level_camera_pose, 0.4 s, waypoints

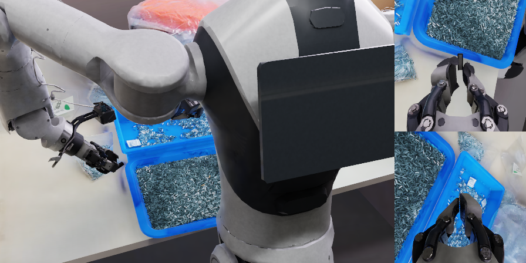R -64 763 1123, -72 68 -12, -59 -51 63, 1. L -212 791 949, 67 72 19, 50 -25 -83, 7. Camera 902, 0 58 81, 100 0 0
R484691531428568488441449563001 L447698487567572519550475417007

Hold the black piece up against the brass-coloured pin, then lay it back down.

R484699550435576493462477590000 L428704472548585523557490418000
